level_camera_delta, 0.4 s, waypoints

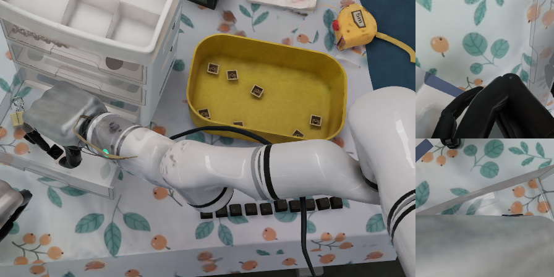R -130 845 350, -25 91 -33, -79 0 61, 23, tips -11 98 113, -27 119 137, -27 80 81, -39 88 64, -56 85 55. L -174 833 244, 35 93 7, 52 -26 82, 0, tips 1 100 105, 23 106 135, 24 80 83, 37 88 66, 53 88 56. Camera 866, 10 90 41, 99 -11 0

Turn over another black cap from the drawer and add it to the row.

R500500502501500500486t501501497i500496499 L500500500t500500501i500500500
